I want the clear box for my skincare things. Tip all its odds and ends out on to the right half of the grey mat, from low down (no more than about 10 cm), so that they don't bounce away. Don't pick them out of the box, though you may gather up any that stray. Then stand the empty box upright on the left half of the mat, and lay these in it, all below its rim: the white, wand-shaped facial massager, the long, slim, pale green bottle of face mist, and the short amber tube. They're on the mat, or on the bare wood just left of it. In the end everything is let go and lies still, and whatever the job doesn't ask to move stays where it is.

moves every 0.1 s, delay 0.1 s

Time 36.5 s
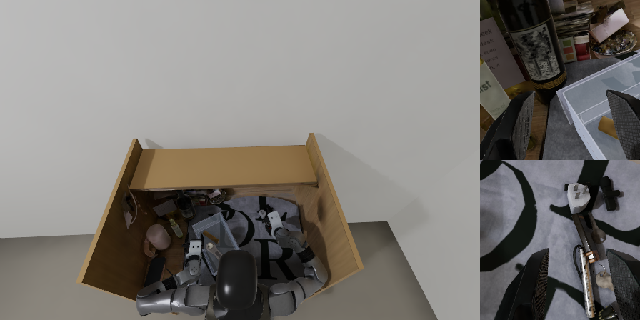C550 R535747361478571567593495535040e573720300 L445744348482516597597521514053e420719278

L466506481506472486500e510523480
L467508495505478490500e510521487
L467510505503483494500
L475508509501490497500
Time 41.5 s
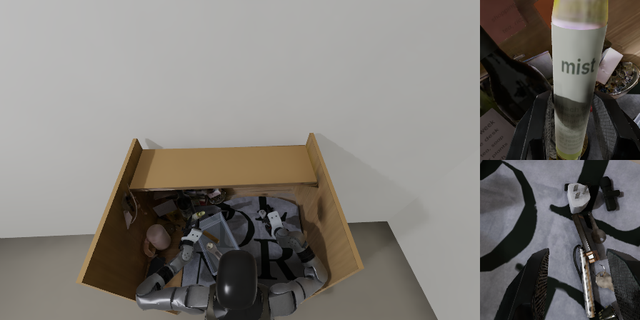C550 R535747361478571567593495535040e573720300 L450732365517500599581557487027e420715283

L536513502493529530490
L533514500491528531490
L530513498491527531490
L525512495491525532490
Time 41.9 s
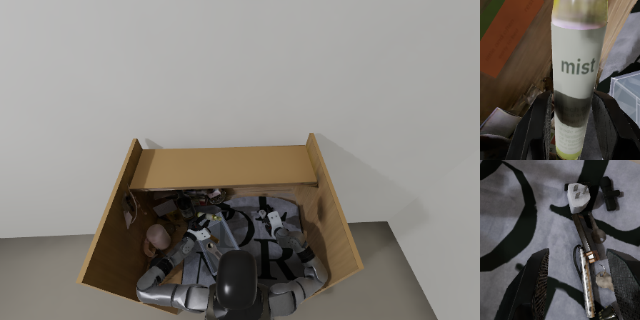C550 R535747361478571567593495535040e573720300 L465735365550518585545578457027e420712288

L522511492490524533490
L519509488490523535490
L517507485491522535490e505498516
L515507481492521535490e506499518
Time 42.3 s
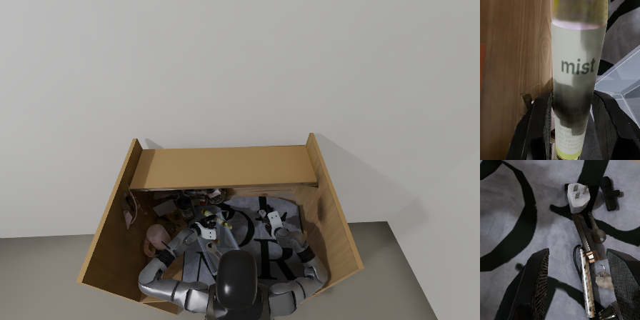C550 R535747361478571567593495535040e573720300 L474737363561544566502582443027e421709293

L514504480493521535490
L512504479494520535490
L511512475493520536490
L508533477493518533490
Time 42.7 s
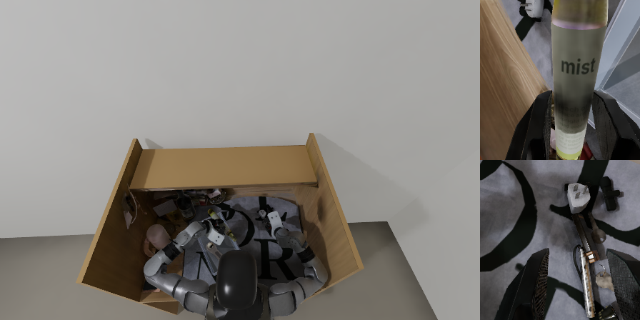C550 R535747361478571567593495535040e573720300 L482738354549576543446565447027e425709302

L506551479494516531490
L500563488496509520490
L498563496499504511490
L495554502500500504490e505527497
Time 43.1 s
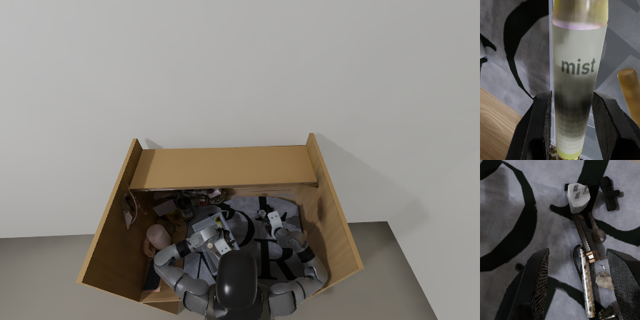C550 R535747361478571567593495535040e573720300 L484755346530591530420541456027e430713308

L497544503e505524496
L497530505
L498521506
L499515503
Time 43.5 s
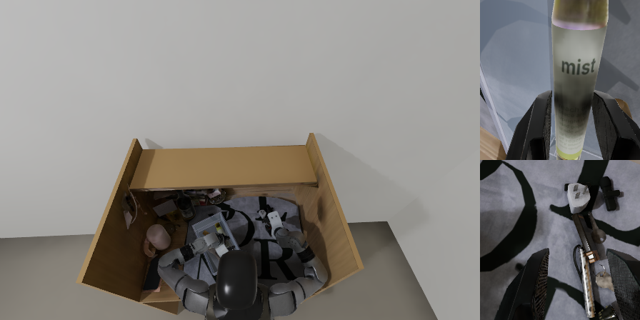C550 R535747361478571567593495535040e573720300 L483770346528591530419539456027e431721307

L500511501
L501506501
L501503501
hold
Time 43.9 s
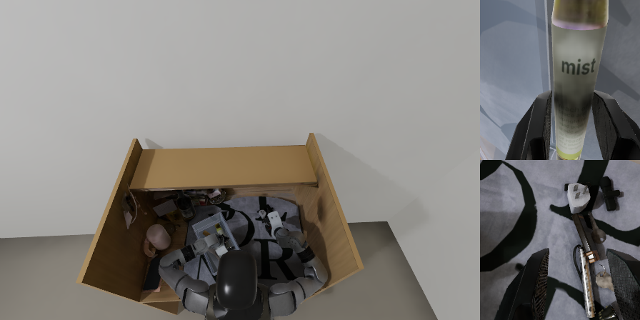C550 R535747361478571567593495535040e573720300 L483774346527591530419539456027e432722307

hold
hold
L501500500500500500514
L501500500500500500512
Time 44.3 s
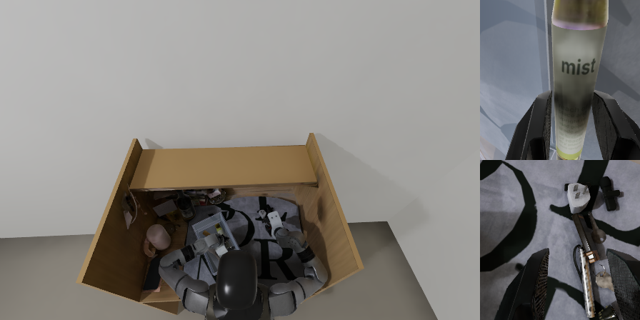C550 R535747361478571567593495535040e573720300 L483774347528591530419539457028e432723307

L500500500500500500510
hold
hold
hold
